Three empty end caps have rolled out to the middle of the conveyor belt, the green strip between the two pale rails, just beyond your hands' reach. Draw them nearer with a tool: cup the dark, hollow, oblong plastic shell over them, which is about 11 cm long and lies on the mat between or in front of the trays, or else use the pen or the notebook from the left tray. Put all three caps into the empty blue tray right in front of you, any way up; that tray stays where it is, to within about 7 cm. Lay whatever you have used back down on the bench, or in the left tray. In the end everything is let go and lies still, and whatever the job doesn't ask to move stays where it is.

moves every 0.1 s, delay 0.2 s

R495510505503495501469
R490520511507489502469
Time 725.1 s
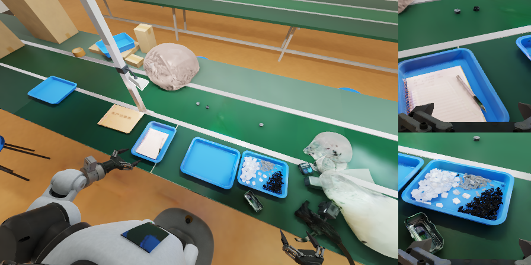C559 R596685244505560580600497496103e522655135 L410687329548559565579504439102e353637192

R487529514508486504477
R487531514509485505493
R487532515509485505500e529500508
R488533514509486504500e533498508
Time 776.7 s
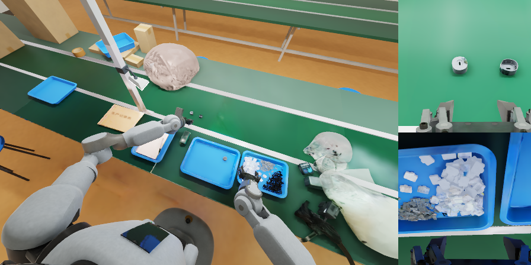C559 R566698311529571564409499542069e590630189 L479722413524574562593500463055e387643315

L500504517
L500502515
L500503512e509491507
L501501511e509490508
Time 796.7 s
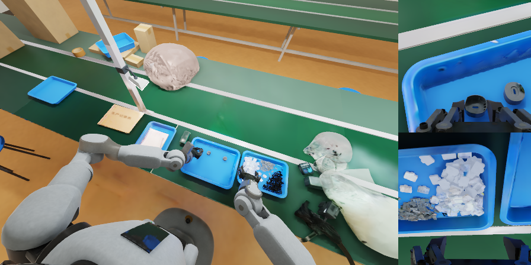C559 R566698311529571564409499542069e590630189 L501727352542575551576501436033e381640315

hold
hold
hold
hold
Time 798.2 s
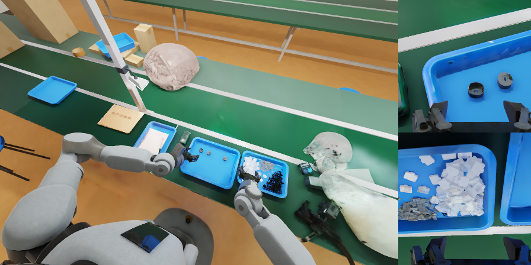C559 R566698311529571564409499542069e590630189 L490709341541575551577502436070e369634312

L493485487
L498494495
hold
hold
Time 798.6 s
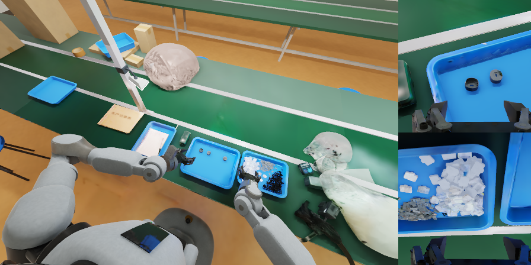C559 R566698311529571564409499542069e590630189 L486700334542575551577501436071e364632310

hold
hold
hold
hold
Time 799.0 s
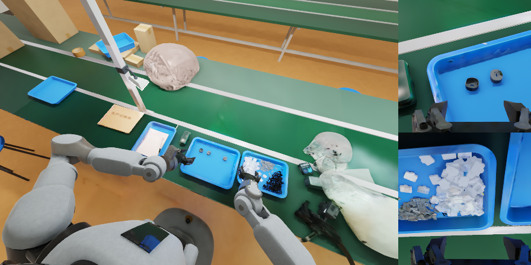C559 R566698311529571564409499542069e590630189 L485700334542575551577501436071e364632310

hold
hold
hold
hold
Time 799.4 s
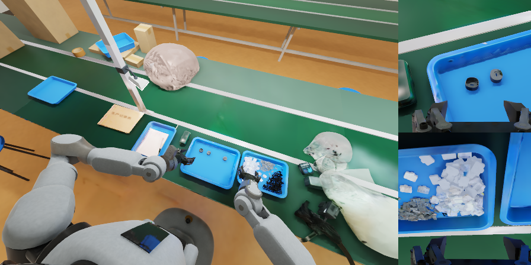C559 R566698311529571564409499542069e590630189 L485700334542575551577501436071e363632310

hold
hold
hold
hold
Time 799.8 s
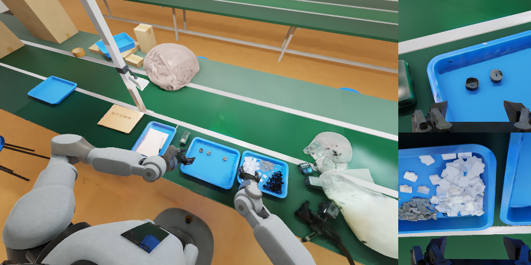C559 R566698311529571564409499542069e590630189 L485700334542575551577501436071e363632310

done
